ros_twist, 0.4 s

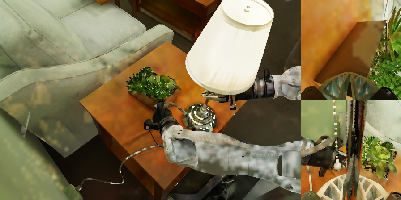R 473 108 182, 69 65 -33, 69 -72 2, 12. L 609 232 66, 79 -35 -50, 46 -21 87, 0. Camera 239 580 849, 43 -37 -82, -65 -76 0

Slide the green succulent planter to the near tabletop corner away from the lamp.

right_twist: {linear: {x: -0.001, y: 0.000, z: -0.002}, angular: {x: 0.00, y: 0.00, z: 0.00}}
right_gripper: {position: 0.000}
left_twist: {linear: {x: -0.016, y: -0.038, z: -0.002}, angular: {x: -0.01, y: -0.03, z: -0.04}}
left_gripper: {position: 0.000}
